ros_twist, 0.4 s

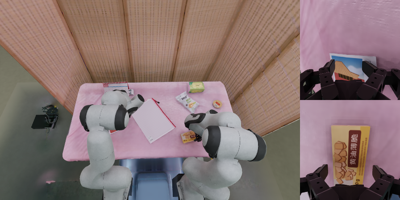R 339 -297 53, -7 19 -98, -95 -32 0, 85. L 457 299 29, -20 61 -77, 23 -73 -64, 57. Camera -92 34 1256, 52 0 -85, 2 -100 1

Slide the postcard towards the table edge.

right_twist: {linear: {x: 0.000, y: 0.000, z: 0.000}, angular: {x: 0.00, y: 0.00, z: 0.00}}
right_gripper: {position: 0.085}
left_twist: {linear: {x: -0.001, y: 0.001, z: -0.001}, angular: {x: 0.00, y: 0.00, z: 0.00}}
left_gripper: {position: 0.057}
